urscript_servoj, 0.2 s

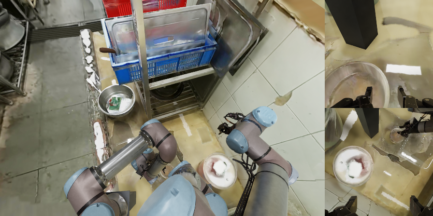R joints 36 -106 135 -119 -90 -10, 298 -404 661, 0 0 -100, 69 73 0, 87. L joints 40 12 105 -201 -131 -72, 165 -48 63, -56 -35 -75, -45 89 -8, 45. Camera 123 -8 1427, 44 -6 -89, -7 -100 3
servoj([0.6317, -1.8469, 2.3625, -2.0760, -1.5648, -0.1770]) # right
rq_move(2) # right
servoj([0.6901, 0.2150, 1.8311, -3.5017, -2.2893, -1.2633]) # left
rq_move(123) # left

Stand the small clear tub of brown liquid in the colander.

rq_move(1) # right
servoj([0.6818, 0.2241, 1.8231, -3.5099, -2.2899, -1.2734]) # left
rq_move(124) # left
